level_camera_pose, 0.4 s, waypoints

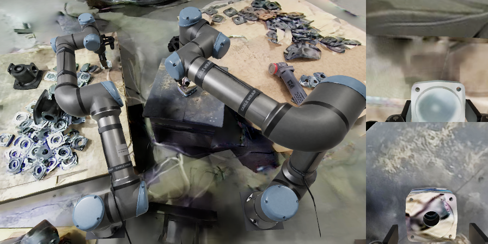R 22 738 638, 0 100 0, 79 0 61, 87. L -487 975 969, 0 100 -1, 30 -1 -95, 68. Camera 1011, 0 87 49, 100 0 0
R506685409500600500579500561087 L378744492500600499530499405068

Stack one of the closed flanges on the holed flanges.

R506682409500600500579500561088 L379737491500600500530500405053
